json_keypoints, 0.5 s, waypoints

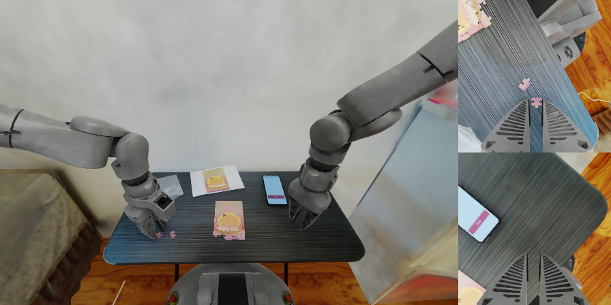R 222 -203 59, 0 0 -100, -77 -64 0, 23. L 216 239 18, 1 0 -100, -87 49 0, 24. Base. Camera -112 23 575, 81 -2 -59, -1 -100 1
{"right": {"points": [221.9, -202.7, 178.9, 238.9, -189.1, 58.9, 205.6, -216.9, 58.9]}, "left": {"points": [214.9, 238.7, 137.7, 196.5, 249.9, 17.6, 235.1, 228.0, 17.8]}, "base": [0.0, 0.0, 0.000]}

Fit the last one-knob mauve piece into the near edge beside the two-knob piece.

{"right": {"points": [221.9, -202.7, 178.9, 239.0, -188.9, 59.0, 205.5, -216.8, 58.9]}, "left": {"points": [214.3, 238.8, 135.0, 195.8, 249.7, 14.9, 234.1, 228.2, 15.1]}}
